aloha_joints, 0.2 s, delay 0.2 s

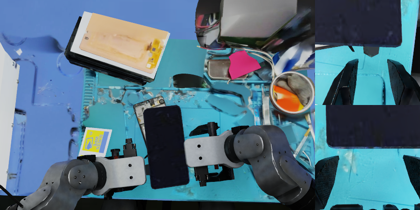R joints -18 -44 32 -30 -10 39 69, 170 -59 26, -7 56 -83, 99 11 0, 76. L joints -9 54 -35 -49 -4 57 -47, 136 57 23, 5 -56 -82, -99 -12 2, 34. Camera 148 -3 704, 18 3 -98, 0 -100 -3
[-0.156, 0.947, -0.605, -0.863, -0.061, 0.990, -0.812, 0.42, -0.318, -0.762, 0.561, -0.529, -0.168, 0.679, 1.207, 0.92]

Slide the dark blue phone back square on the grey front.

[-0.223, 0.850, -0.717, -0.831, -0.013, 1.054, -0.772, 0.40, -0.316, -0.718, 0.602, -0.491, -0.189, 0.653, 1.177, 0.91]
